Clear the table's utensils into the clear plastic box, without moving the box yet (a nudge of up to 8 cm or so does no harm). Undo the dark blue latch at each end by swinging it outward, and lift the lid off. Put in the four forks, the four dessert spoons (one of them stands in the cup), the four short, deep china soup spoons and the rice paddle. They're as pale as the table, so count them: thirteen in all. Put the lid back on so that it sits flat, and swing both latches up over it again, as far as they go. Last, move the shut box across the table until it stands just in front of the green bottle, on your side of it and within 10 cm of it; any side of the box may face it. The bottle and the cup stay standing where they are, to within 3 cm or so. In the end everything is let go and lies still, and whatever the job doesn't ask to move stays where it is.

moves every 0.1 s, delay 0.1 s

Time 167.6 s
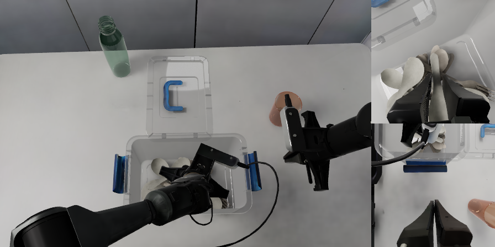C566 R556668303462593504500495600000 L505697299505593536594508467016

hold
hold
L500500500499500500516
L500500500499500499516
L500500501500500500512
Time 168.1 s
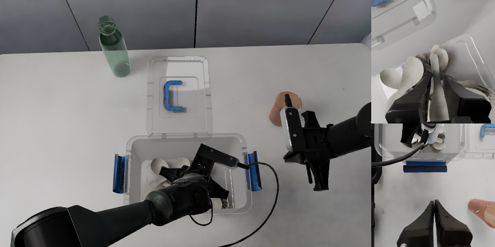C566 R556668303462593504500495600000 L505697299505593536594508467024

hold
hold
hold
hold
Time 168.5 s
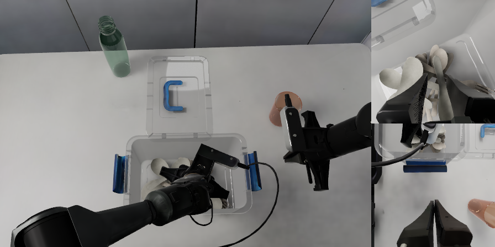C566 R556668303462593504500495600000 L506697299505593536594507467031

hold
L500475500
L499451500
L498431502500500499495
L497423504500500499495
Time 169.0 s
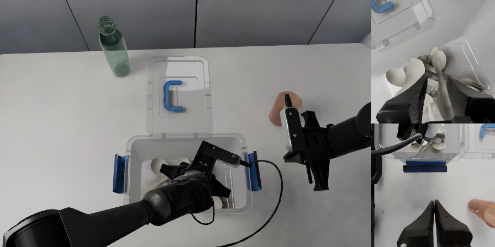C566 R556668303462593504500495600000 L506690299506593536594508466030

L492429518499498499500
L488435531498496500500
L485454539497494500500
L485469539497494500500
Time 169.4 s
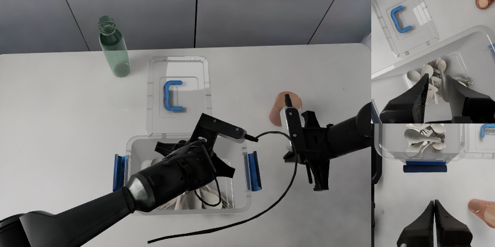C566 R556668303462593504500495600000 L505667306506593536595506468026

L486486538497494500500
L487494538498494499500
L487499540499495498500
L488501541499495497500
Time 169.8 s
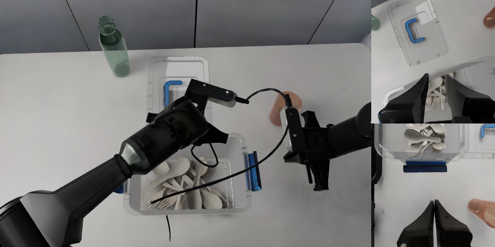C566 R556668303462593504500495600000 L501662320504594534597505474026

L488505541499495497500
L489508540499495498500
L489513539498494498500
L489516538498494498500
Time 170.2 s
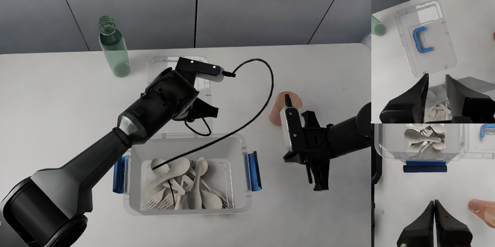C566 R556668303462593504500495600000 L497665333505594533598502480026

L489519536498494498500
L489521534498494498500
L490523532498494498500
L491525531498494498500
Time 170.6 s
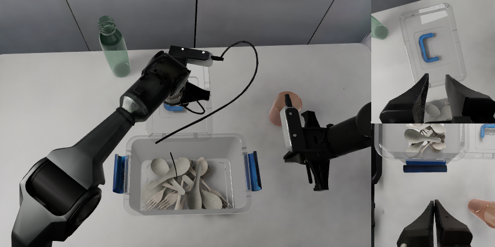C566 R556668303462593504500495600000 L493673345503595531599501487026

L492525531499495497500
L492524529500495497500
L495515521501496497500
L497511519502497497500
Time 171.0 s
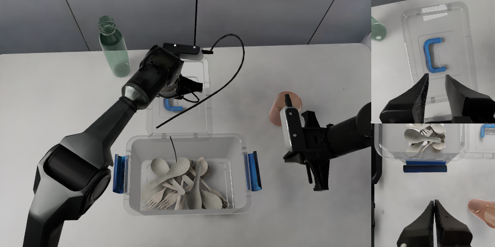C566 R556668303462593504500495600000 L490683354502596528600500493026

L498508518502497497500
L498507518502497497500
L498507516502498497500
L498505514502498497500
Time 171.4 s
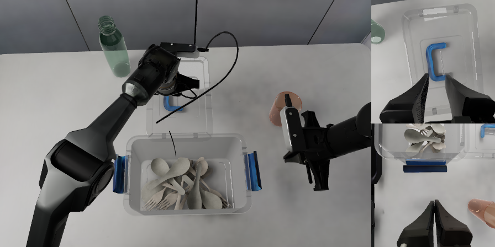C566 R556668303462593504500495600000 L488688358503596528600498496026

L500500510502499498500
L500499509
L500499509502499498500
L499500509
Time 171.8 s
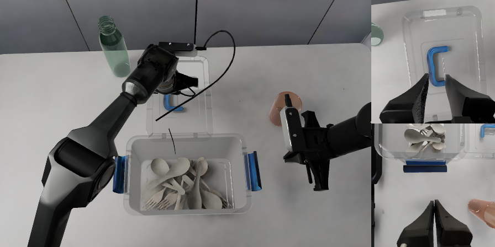C566 R556668303462593504500495600000 L488690360503596529600497497026

L498502510501498498500
L499501510
L499499507
L499497504
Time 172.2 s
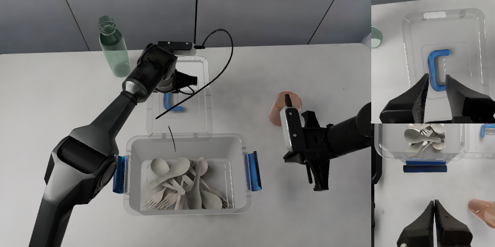C566 R556668303462593504500495600000 L488692363504596529600497498026

L500495503
L500495503
L500495503
L499496502
